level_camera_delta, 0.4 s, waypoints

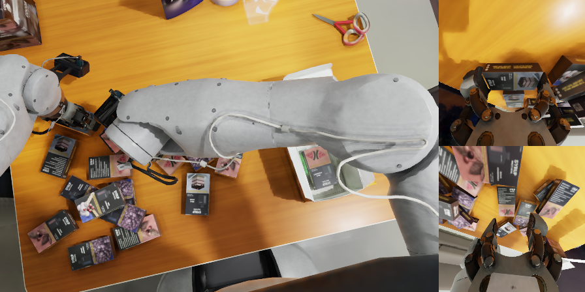R -117 775 144, -6 100 7, 63 -2 78, 64. L -343 870 221, 0 100 0, 94 0 -34, 103. Camera 881, 0 98 18, 100 0 0

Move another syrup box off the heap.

R480527498499511502499 L500500500500500500488
